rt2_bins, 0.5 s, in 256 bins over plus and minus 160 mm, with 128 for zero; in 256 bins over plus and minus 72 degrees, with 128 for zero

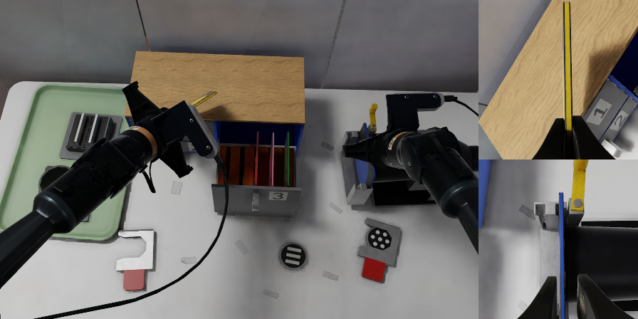R 396 -247 189, 50 4 -87, 7 -100 0, 12. L 407 111 262, 75 -28 -61, -64 -53 -55, 4. Camera -17 -7 956, 44 1 -90, 3 -100 0

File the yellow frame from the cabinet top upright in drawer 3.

0 128 128 128 128 128 128 226 118 85 134 109 163 185 255
